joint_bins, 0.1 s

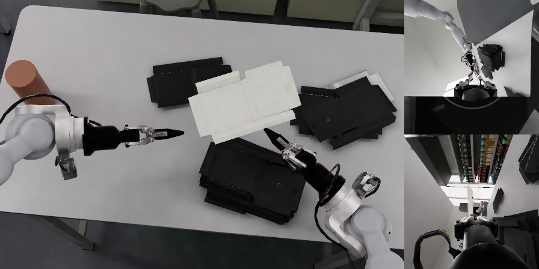R joints -55 40 4 90 126 -33 -27, 533 -141 175, 56 82 16, 14 9 -99, 0. L joints 6 -28 46 -95 54 -34 -27, 490 45 204, 25 -96 -14, 30 21 -93, 35. Camera 141 -54 1117, 36 5 -93, 14 -99 0

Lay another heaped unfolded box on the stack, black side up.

134 124 118 126 130 131 122 0 128 128 128 128 128 128 128 104
